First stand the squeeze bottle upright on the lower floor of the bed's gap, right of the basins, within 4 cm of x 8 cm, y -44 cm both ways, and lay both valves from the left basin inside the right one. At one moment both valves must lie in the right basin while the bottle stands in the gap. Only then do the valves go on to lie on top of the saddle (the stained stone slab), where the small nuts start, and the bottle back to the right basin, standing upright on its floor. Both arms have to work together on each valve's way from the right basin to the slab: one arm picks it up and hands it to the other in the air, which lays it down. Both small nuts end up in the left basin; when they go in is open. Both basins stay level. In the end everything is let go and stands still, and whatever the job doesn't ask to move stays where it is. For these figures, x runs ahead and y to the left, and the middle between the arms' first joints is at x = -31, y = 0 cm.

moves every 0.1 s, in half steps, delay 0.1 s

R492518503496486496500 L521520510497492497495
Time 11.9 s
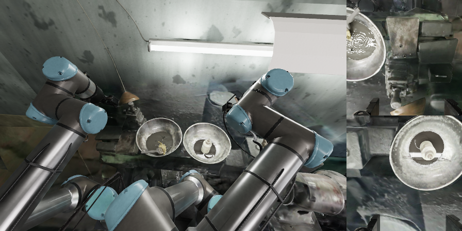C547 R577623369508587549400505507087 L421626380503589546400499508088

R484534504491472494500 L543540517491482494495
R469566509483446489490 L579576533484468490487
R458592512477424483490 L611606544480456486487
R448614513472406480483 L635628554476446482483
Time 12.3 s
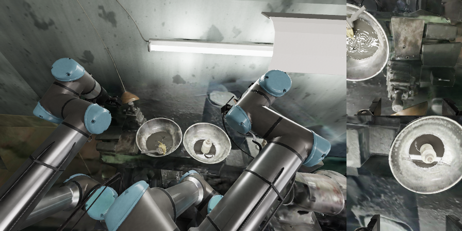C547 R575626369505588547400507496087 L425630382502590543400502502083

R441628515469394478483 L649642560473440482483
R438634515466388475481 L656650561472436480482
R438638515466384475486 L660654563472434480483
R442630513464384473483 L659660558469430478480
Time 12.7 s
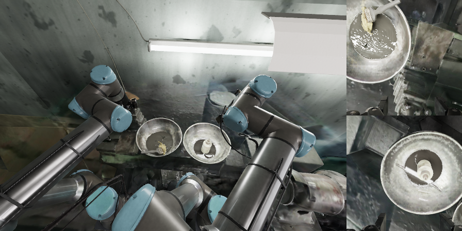C547 R569641371496594535411513456072 L442646389500594534403509477066

R448624510463382475486 L656666555466424478480
R452630509464386476489 L646676548469428478485
R455640509466390478492 L637684543470434479485
R463638506470400479495 L625692536476446482495
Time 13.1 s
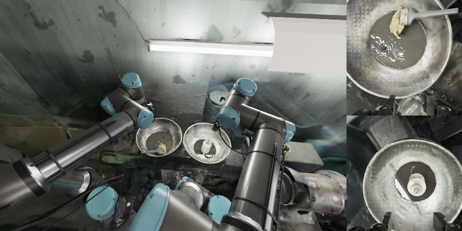C547 R562656373493598518444511418058 L461665396501598521415512449046

R470632504473408482500 L611704527479454485500
R480608503479426485500 L589696518482462487500
R486586500482442487500 L572688509484468490500
R493556499489462492500 L551654502487474493500
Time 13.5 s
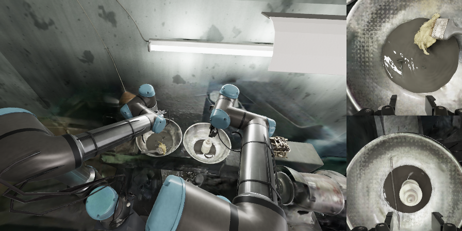C547 R559672373497600504480504402055 L474689400505599512428512431042

R496534499491476494500 L537624500490480493500
R499520499497486497500 L523584497493486496500
R500510500499492499500 L513552498497492497500
R500506500 L507528499
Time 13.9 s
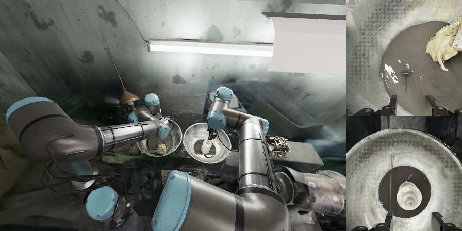C547 R558677373500600500492500400055 L480705400506599509435511424042

L503514500
L501508499
hold
hold
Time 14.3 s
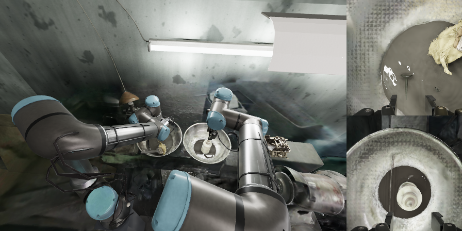C547 R558677373500600500494500400055 L480707400507599508436511424042

hold
hold
hold
hold
R506524500 L510516504492500506488
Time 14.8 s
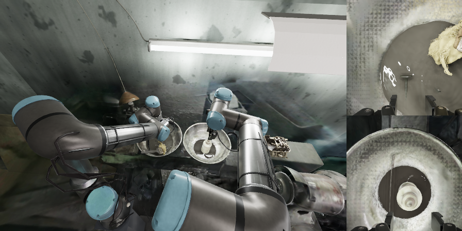C547 R558677373500600500494500400055 L480707400507599508436511424042

R511548503 L520532508485500513488
R514572503 L524554510483500514484
R517590503500502500500 L524570510485500513485
R513588501 L518570507489500509500
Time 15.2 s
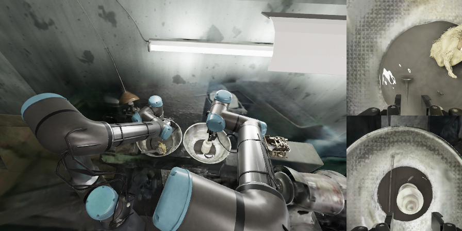C547 R559682373500600500494500400055 L482711401503600504436505423030

R510582501 L511566506493500504500
R506562500 L507552504
R503546500 L506538503
R503530500 L501524501
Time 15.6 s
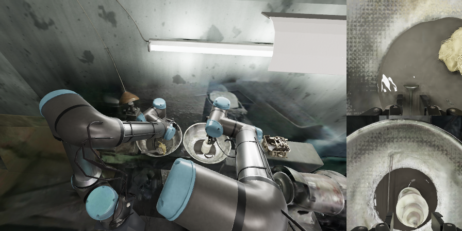C547 R560692374500600500493500400055 L483719401500600500436500423026

R501518499 L500516500
R503510500 L500508500
R501504499
R503502500500500500460 L500502500500500500474
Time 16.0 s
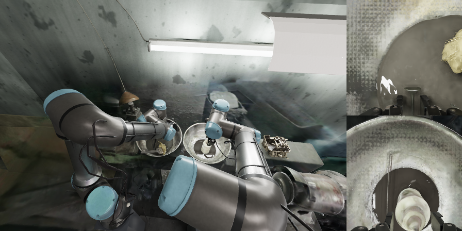C547 R560694374500600500493500400055 L484721401500600500436500423026

R500498500500500500460 L500500500500500500474
R500498500500500500460 L500500500500500500474
hold
R500498500500500500460 L500500500500500500491
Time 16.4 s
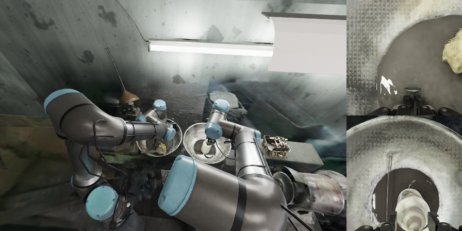C547 R560695373500600500493500400039 L484721401500600500436500423007

R500498500500500500468 L500500500500500500495
R500498500500500500468 L500500500500500500495
R501476501500500500468 L500480500500500500495
R503454500 L501462499
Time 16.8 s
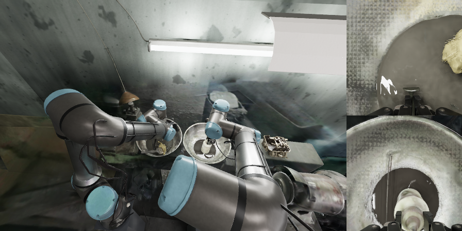C547 R560695373500600500493500400032 L484721401500600500436500423005

R517414500 L507440496500502500495
R531382497 L514422497500504500495
R555358493 L521414493500508500495
R576342488 L528410491500510500495
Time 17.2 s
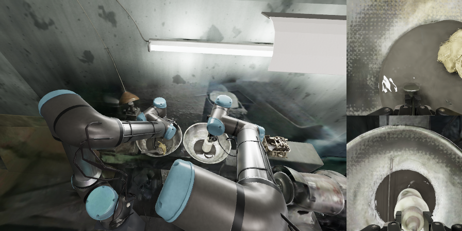C547 R562686373500600500493500400032 L484716401500600500436500423005

R602348485 L531410488500512500495
R621358482 L535408487500514500495
R640388481 L538410484500514500495
R651416481 L541412484501514499495
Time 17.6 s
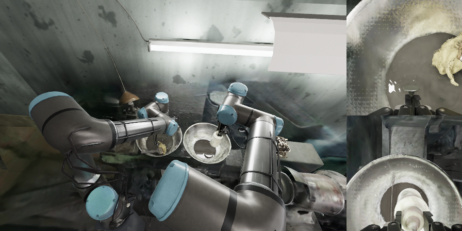C547 R573668372500600500493500400032 L487705400500600499432499427005

R661446482 L547416481501514499495
R667470482 L552420478501514499495
R667494482 L561428476500516500495
R667512482 L568436471500516500495
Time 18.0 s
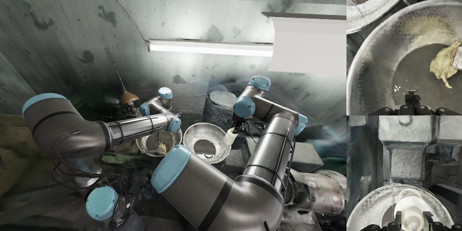C547 R592660370500600500493500400032 L493696397500600500428500431005

R633554485 L573446468500522500495
R599594491 L578454467500528500495
R561628495 L582464465500532500495
R531652497 L585472463501532499495
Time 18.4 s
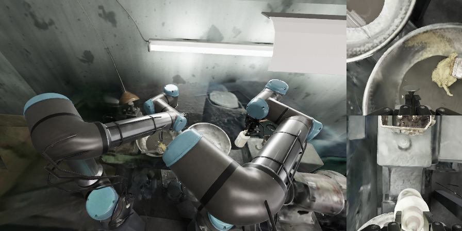C547 R608665368500600500493500400032 L501689394500600499422499437005

R514664497 L587480463501532499495
R504668499 L587488463500530500495
R499656499 L587494463500530500495
R494642500 L587496463500528500495
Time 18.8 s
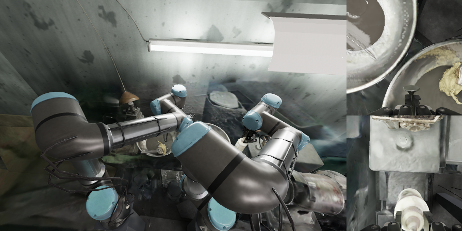C547 R611683368500600500493500400032 L511687389500600500415500448005

R492626503 L589498461500528500495
R486612506 L590498463500528500495
R483596509 L590498463500528500495
R482584510 L590500463500530500495
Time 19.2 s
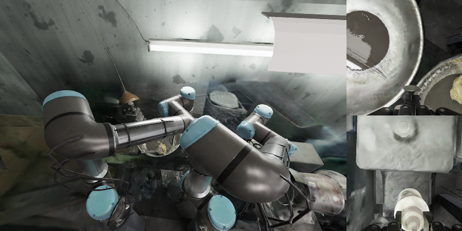C547 R610699368500600500493500400032 L522686385500600500409500458005

R486566509 L587504463500530500495
R490552507 L587508463500532500495
R493534504500500500523 L587516463500532500495
R496522501500500500523 L587524463500534500495
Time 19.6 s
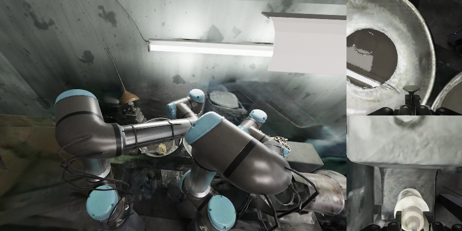C547 R609707369500600500493500400032 L532687381500600500405500470005

R497512500500500500523 L596548460501528499495
R499506501500500500523 L604572457501524499495
R499484501500500500522 L602604457501520499495
R499462501500500500508 L594628458500516500495
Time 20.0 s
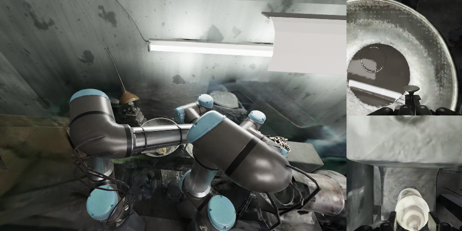C547 R609709369500600500493500400051 L543692376500600500402500481005

R497422500 L576628468500514500495
R499384501 L558622473501512501495
R494362500500524500493 L541608481500508500495
R492350500500546500493 L528596486500506500495
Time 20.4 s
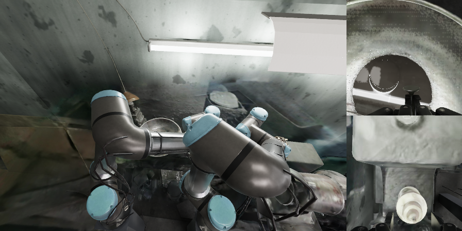C547 R608701370500600500493500400055 L553707372500600500401500487005

R489358500500564500488 L517582491
R486370500500574500488 L511572494
R486394500500566500489 L507552496500502500517
R489416500499558499492 L504534499500500500517
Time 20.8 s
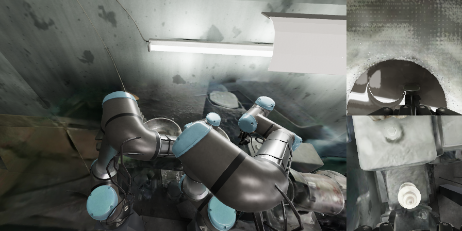C547 R607685370500600500471500404046 L556717371500600500401500489005

R492444500499540499495 L501518499500500500517
R494466500499526499500 L501510499500500500517
R497480500500514500500 L501504499
R497490500500506500500
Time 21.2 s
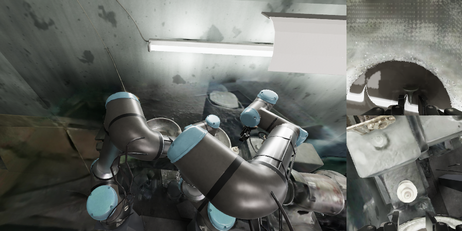C547 R606677370500600499453499412039 L556720371500600500401500489022

R500494500
hold
hold
hold
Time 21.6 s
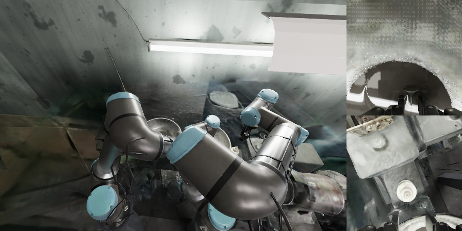C547 R606676370500600499452499412039 L556721370500600500401500489022

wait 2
L499478501
L496456501
L480412506
L466372512500496500500
L442344522
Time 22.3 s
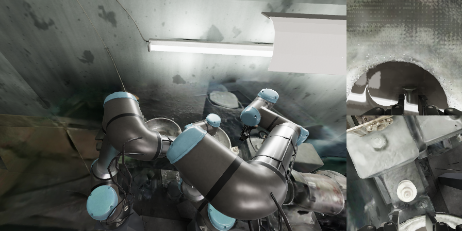C547 R606676370500600500452500412039 L555716370500600500401500489022

L422328527500492500500
L390340538501490499500
L363358545501488499500
L336394552501486499500
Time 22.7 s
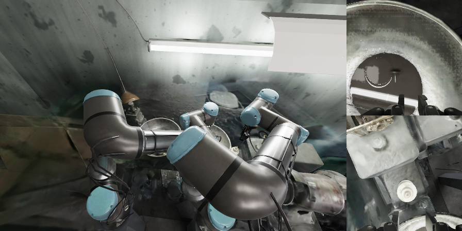C547 R606676370500600500452500412039 L547698373500600500401500487022

L317428558500486500500
L302456561500486500500
L297476564500486500500
L293488565500484500500
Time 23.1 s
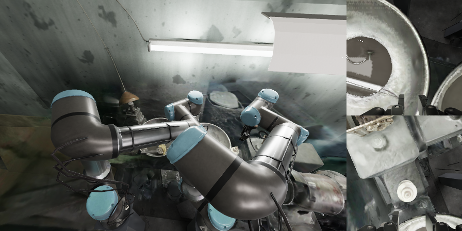C547 R606676370500600500452500412039 L526687380500600500402500481022

L291496564500484500500
L294512564500484500505
L295528562500482500505
L311560558500486500505
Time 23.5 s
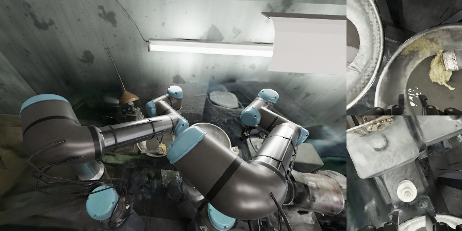C547 R606676370500600500452500412039 L502687388500600500403500474022

L324588554500488500505
L356608543500492500500
L384620535500494500500
L415608523
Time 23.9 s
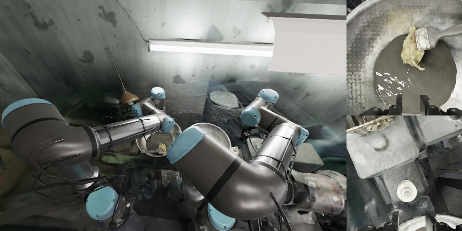C547 R606676370500600500452500412039 L481696395500600500405500469027

L439592516
L462564510
L477540506
L489522503
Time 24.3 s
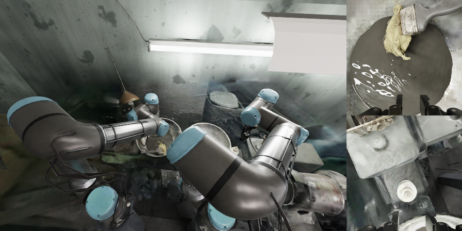C547 R606676370500600500452500412039 L473707397500600500405500468027

L493510501
L496504501
hold
hold
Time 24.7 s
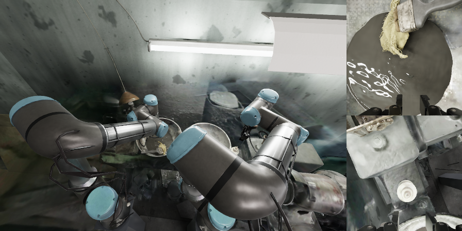C547 R606676370500600500452500412039 L471709398500600500405500468027

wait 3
L503516491
L506532486
L506552483
L507566484
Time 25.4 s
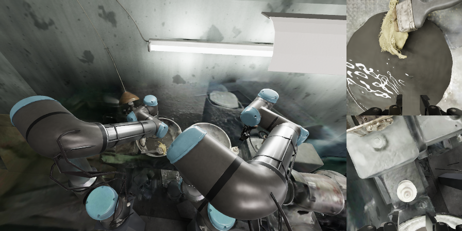C547 R606676370500600500452500412039 L471711397500600500405500468027

L504564490
L503560494
L501546496
L501534499
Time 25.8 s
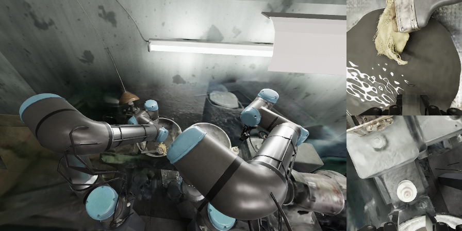C547 R606676370500600500452500412039 L472718396500600500405500468027

L501522499
L501514499
L501508499
L501504499
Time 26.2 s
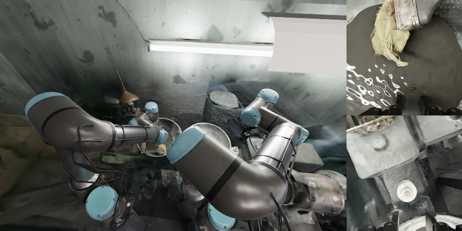C547 R606676370500600500452500412039 L472721396500600500405500468027

L501502499500502500473
L501502499500502500473
L501500499500502500473
L500500500500502500474
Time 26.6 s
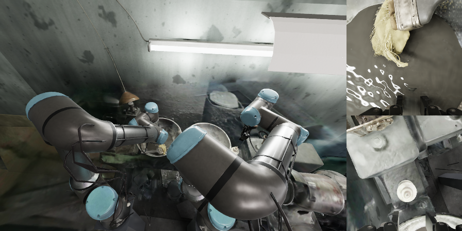C547 R606676370500600500452500412039 L472721395500600500405500468018

L500500500500500500490
L500500500500500500495
L500500500500500500495
L503476500500500500495
L504452499
L521406496
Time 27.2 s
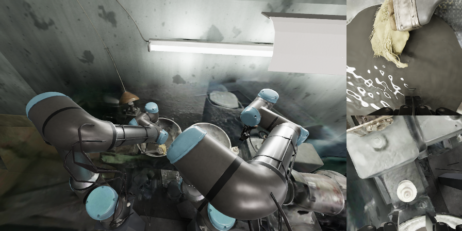C547 R606676370500600500452500412039 L472721395500600500405500469005

L538364493503502500495
L564336487503504500495
L583320481503506500495
L619336471500510500495
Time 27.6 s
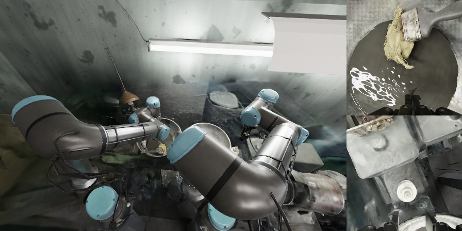C547 R606676370500600500452500412039 L476707394500600500405500470005

L647356465500510500495
L675396456500512500495
L696428452500514500495
L709456448500514500495
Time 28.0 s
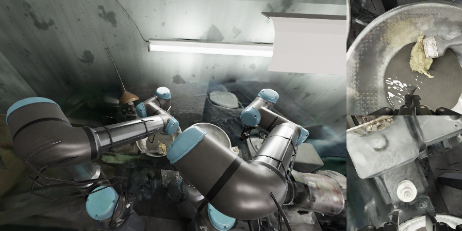C547 R606676370500600500452500412039 L492690391500600500403500474005

L716476446500514500495
L719488446500512500495
L720494445500512500495
L720506445500514500495
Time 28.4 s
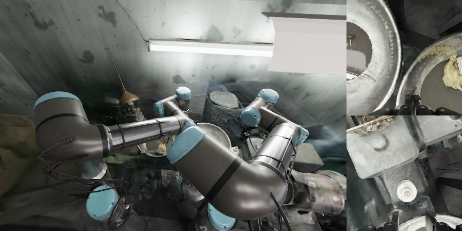C547 R606676370500600500452500412039 L521686384499600500402500480005

L719516446500514500495
L708548446500512500495
L696578449500510500495
L665612458500508500495
